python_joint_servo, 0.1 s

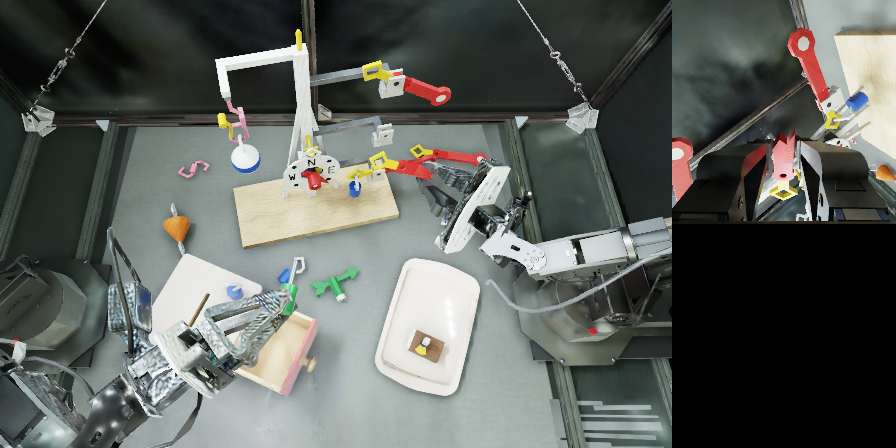R joints 0 -28 61 -93 55 -114, 169 -183 208, 81 51 -29, -50 35 -79, 17. L joints -38 1 12 -88 -79 -13, -79 18 371, 64 -76 -1, -2 0 -100, 16. Camera -196 -27 821, 42 -2 -91, -2 -100 1
right.servo_j([0.007, -0.484, 1.070, -1.628, 0.953, -1.992])
right.gripper.move(0.017)
left.servo_j([-0.655, 0.010, 0.208, -1.541, -1.382, -0.230])
left.gripper.move(0.016)

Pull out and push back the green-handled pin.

right.servo_j([0.174, -0.466, 1.039, -1.190, 0.934, -1.831])
right.gripper.move(0.003)
left.servo_j([-0.683, -0.005, 0.232, -1.529, -1.376, -0.226])
left.gripper.move(0.001)
